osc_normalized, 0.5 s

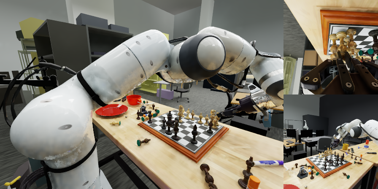R 682 -149 96, 0 78 -63, -100 1 1, 15. Camera -39 -310 370, 64 73 -25, 75 -66 0

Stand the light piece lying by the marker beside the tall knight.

[-0.001, -0.001, -0.004, 0.001, -0.005, 0.002, 1.00]
